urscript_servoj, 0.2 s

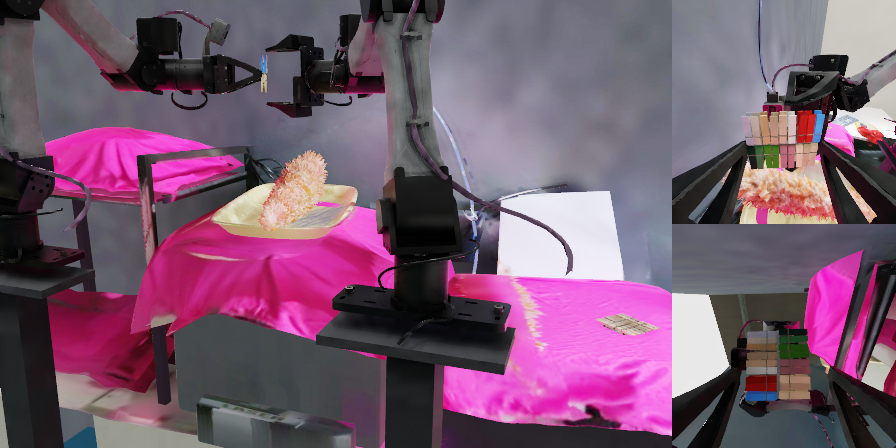R joints 30 112 76 35 -54 90, 386 71 582, 10 99 -1, -2 -1 -100, 89. L joints -9 91 50 40 58 -1, 385 105 586, 39 -92 0, -92 -39 2, 72. Camera -684 -475 591, 90 36 -23, 37 -93 0
servoj([0.5220, 1.9487, 1.3239, 0.6040, -0.9450, 1.5696]) # right
rq_move(1) # right
servoj([-0.1553, 1.5849, 0.8811, 0.6986, 1.0152, -0.0102]) # left
rq_move(49) # left

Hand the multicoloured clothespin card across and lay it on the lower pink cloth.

servoj([0.5495, 1.9672, 1.3609, 0.6054, -0.9001, 1.5638]) # right
rq_move(0) # right
rq_move(67) # left
